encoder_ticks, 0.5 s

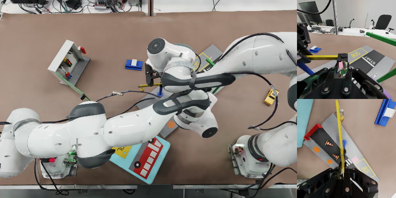R joints 30 17 28 -114 -19 116 -25, 328 -92 173, 2 -26 -97, 100 8 0, 9. L joints -94 60 22 -67 46 119 -115, 329 -203 140, 86 7 -51, 10 -99 2, 30. Camera -80 21 1045, 34 1 -94, 0 -100 -1
2390,2238,2362,752,1830,3373,1758,9,977,2726,2296,1285,2577,3405,735,30

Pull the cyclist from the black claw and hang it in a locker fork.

2390,2238,2362,752,1830,3373,1758,0,947,2756,2357,1297,2523,3429,773,30
